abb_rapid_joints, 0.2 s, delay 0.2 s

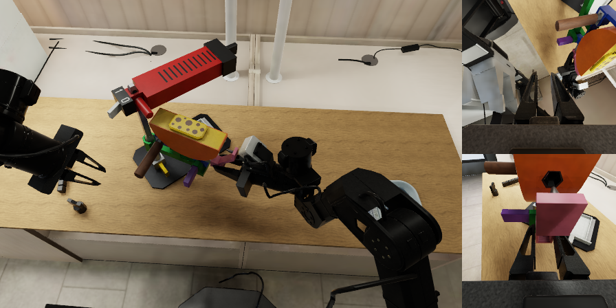R joints 32 138 -57 -63 39 -11, 391 44 168, 32 93 -20, 95 -32 1, 22. L joints -1 103 -94 75 -27 -71, 271 243 307, 13 -44 -89, 90 -31 29, 16. Camera 40 -6 774, 53 4 -85, 7 -100 0
T_ROB_R: MoveAbsJ [32.1,137.5,-56.5,-62.6,38.7,-10.6], vmax, fine, tool0;
T_ROB_R: g_MoveTo 21.7;
T_ROB_L: MoveAbsJ [-0.9,102.9,-94.4,74.8,-26.6,-71.4], vmax, fine, tool0;
T_ROB_L: g_MoveTo 16.4;

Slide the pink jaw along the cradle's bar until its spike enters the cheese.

T_ROB_R: MoveAbsJ [32.9,138.0,-59.3,-59.8,38.2,-10.1], vmax, fine, tool0;
T_ROB_R: g_MoveTo 11.2;
T_ROB_L: g_MoveTo 16.7;
